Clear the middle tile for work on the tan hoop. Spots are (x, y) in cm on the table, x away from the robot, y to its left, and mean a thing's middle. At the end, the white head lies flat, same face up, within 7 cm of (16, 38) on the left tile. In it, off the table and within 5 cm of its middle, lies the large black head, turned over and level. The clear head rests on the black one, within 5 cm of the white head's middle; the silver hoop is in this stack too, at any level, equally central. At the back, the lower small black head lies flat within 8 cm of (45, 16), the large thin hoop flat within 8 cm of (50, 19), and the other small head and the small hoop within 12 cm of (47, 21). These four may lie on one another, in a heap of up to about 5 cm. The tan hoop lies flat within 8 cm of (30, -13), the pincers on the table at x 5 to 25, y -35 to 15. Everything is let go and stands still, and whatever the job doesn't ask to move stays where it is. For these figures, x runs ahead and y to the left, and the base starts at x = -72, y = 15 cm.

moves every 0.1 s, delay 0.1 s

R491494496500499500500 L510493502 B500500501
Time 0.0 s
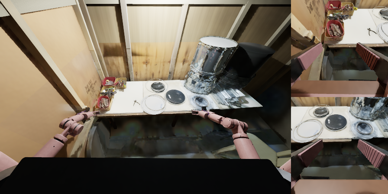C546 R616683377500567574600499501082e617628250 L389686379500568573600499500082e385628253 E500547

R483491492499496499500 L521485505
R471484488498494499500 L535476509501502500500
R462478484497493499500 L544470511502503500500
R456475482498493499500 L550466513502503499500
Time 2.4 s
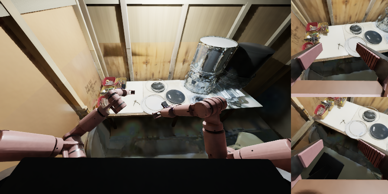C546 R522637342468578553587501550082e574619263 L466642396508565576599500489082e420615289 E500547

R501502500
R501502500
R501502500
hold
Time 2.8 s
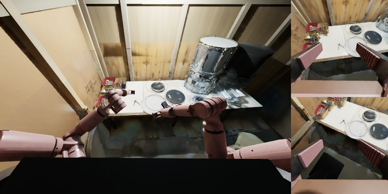C546 R522637342468578554587501550082e574619263 L466641396508565576599500489082e420615289 E500547

hold
B505498500
B509496501
B514494501
B517493501
B519492501
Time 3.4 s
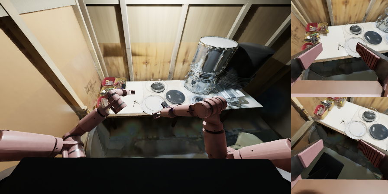C546 R522637343468578554587501550082e574619264 L466641397508565576599500489082e420615290 E500547

B519492501
B519492501
B518492501
B518493501
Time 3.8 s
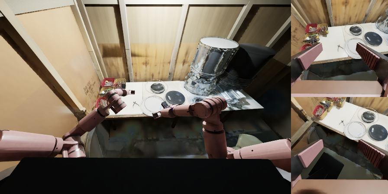C547 R522634345468578553586501551082e576616266 L466638397507565576600500490082e421611290 E500547

B518493501
B518493501
B519492501
B519492501
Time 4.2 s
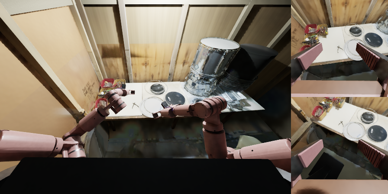C546 R523633346467578553585501552082e577615268 L465638398506565576600500492082e422611290 E500547

B519492501
B518492501
B518492501
B518492501
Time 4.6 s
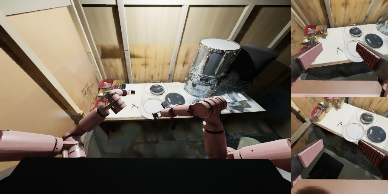C546 R519633346467578553585501552082e573615268 L462638398507565576600500491082e418611290 E500547

B518492501
B519492501
B519493501
B519493501
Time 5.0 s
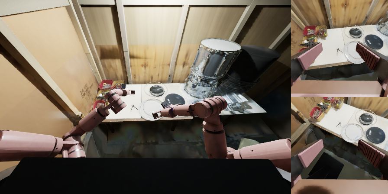C547 R520639342468578553586501551082e572621263 L463643396508565576599500490082e418616288 E500547

B518493501
B518492501
B518492502
B518492502
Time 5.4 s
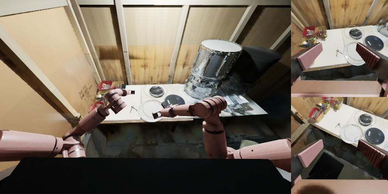C546 R520634340468578553586501551082e573616262 L463638393508565576600500490082e418612286 E500547

B518492501
B518492501
B519492501
B519492501
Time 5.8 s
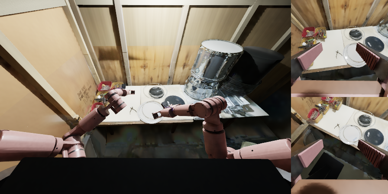C547 R523636344468578553586501551082e576618266 L466640397507565576600500491082e422613289 E500547

B519492501
B519492501
B518492501
B518492501
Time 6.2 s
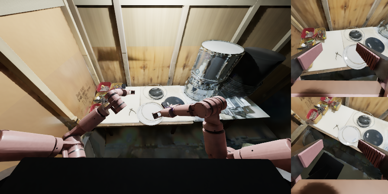C547 R523639346468578553586501551082e576621267 L466643399507565576600500490082e421616291 E500547

B518493501
B518493501
B519493501
B519492501
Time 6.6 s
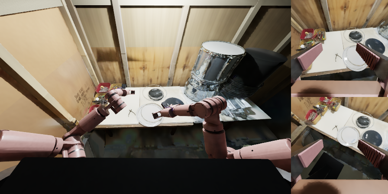C546 R520634349467578553586501552082e574616270 L463639401507565576600500491082e419612293 E500547

B519492502
B518492502
B518492501
B518492501
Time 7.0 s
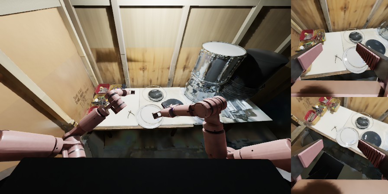C547 R523640346468578553586501551082e576622267 L467644399508565576599500490082e422617292 E500547

B518492501
B518492501
B518492501
B518492501
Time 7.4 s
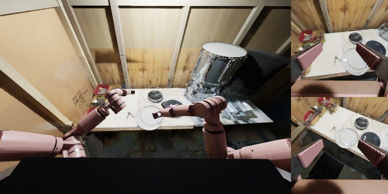C546 R520636344467578553586501551082e573618266 L463640397507565576600500491082e419613290 E500547

B519492501
B519493501
B519493501
B519493502
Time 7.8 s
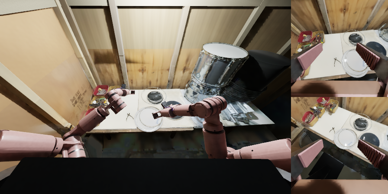C547 R518636345468578553586501551082e571618266 L462640398508565576600500490082e417613291 E500547

B518492502
B518492501
B518492501
B518492501
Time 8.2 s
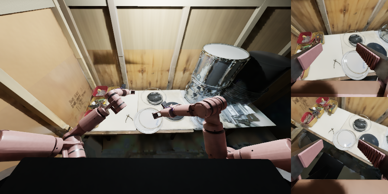C547 R524640344468578553586501551082e576622265 L467645397508565576599500490082e422618290 E500547

B518492501
B518492501
B518492501
B519492501
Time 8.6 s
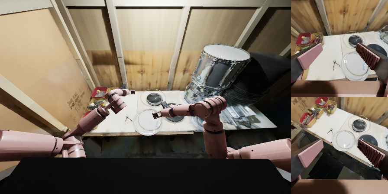C548 R522638344468578553586501551082e575620266 L466642397507565576600500490082e421615290 E500547

B519492501
B519492501
B519493501
B518493501
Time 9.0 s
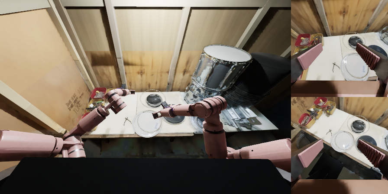C547 R521635346468578553586501551082e574617267 L465639399507565576600500490082e420612291 E500547

B518493501
B518492501
B518492502
B518492502
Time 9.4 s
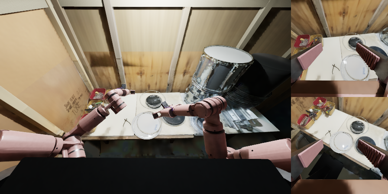C546 R525634342468578553586501551082e578616263 L469638396508565576599500490082e423612288 E500547

B518492501
B519492501
B519492501
B519492501
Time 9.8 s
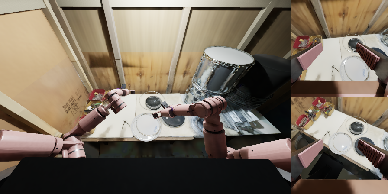C546 R523634351468578553586501551082e575616272 L466638404508565576599500490082e421612297 E500547

B518492501
B518492501
B518492501
B518493501
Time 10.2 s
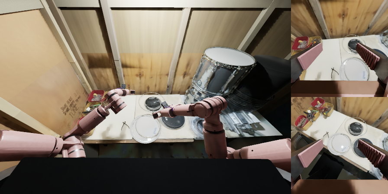C547 R522636345468578553586501551082e575618266 L466640398508565576599500490082e421613291 E500547

B519493502
B519492501
B519492501
B518492501
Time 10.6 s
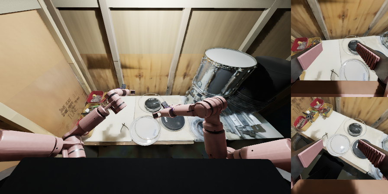C547 R523634342469578554587501549082e574616262 L467638396509565576599500488082e420612290 E500547

B518492502
B518492501
B518492501
B518492501
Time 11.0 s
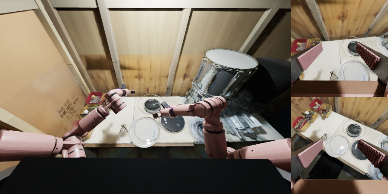C547 R522636344468578553586501551082e575618266 L465640398508565576600500490082e420614290 E500547

B518492501
B518492501
B519493501
B519493501
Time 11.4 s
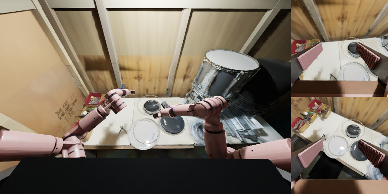C546 R521637348468578553586501551082e574619270 L464641401507565576600500491082e420614293 E500547

B519493501
B518492502
B518492502
B518492501
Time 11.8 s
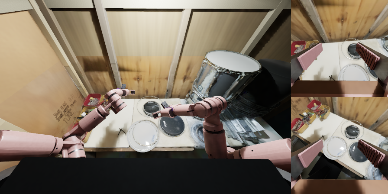C547 R520640343468578553586501551082e572622265 L463644396508565576599500490082e418618289 E500547

B518492501
B518492501
B518492501
B519492501
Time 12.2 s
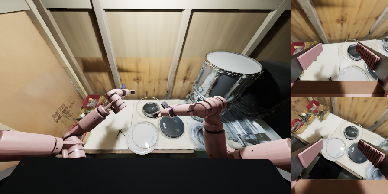C547 R521635345468578553586501551082e574618266 L465640398508565576599500490082e420613291 E500547

B519492501
B519492501
B519492501
B518492501
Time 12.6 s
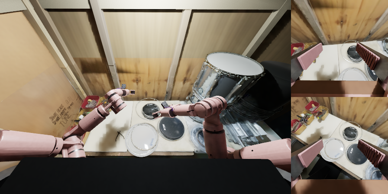C546 R520634348468578553586501551082e573616270 L463638402508565576599500490082e418611294 E500547

B518492502
B518493502
B518493501
B518493501
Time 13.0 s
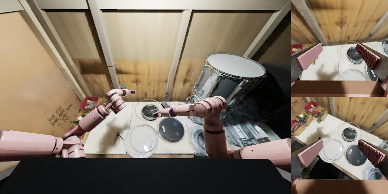C546 R526632348468578553586501551082e579614269 L470636401508565576599500490082e425610294 E500547

B518492501
B518492501
B519492501
B519492501
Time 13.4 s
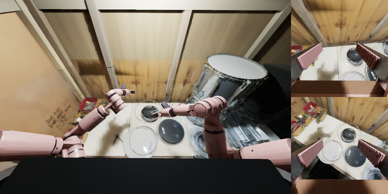C546 R521634347468578553586501550082e573616268 L465638400508565576599500489082e419612293 E500547

B519492501
B519492501
B514494501
B509496501
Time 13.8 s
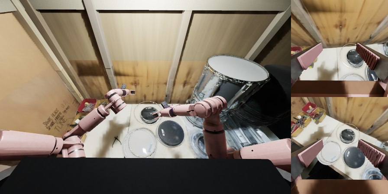C546 R519635346468578553586501551082e571617267 L462639399508565576599500490082e417613292 E500547

B504497501
hold
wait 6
R500506500e500507501 L500507500e500507500
R500513500e500514501 L500514500e500514500
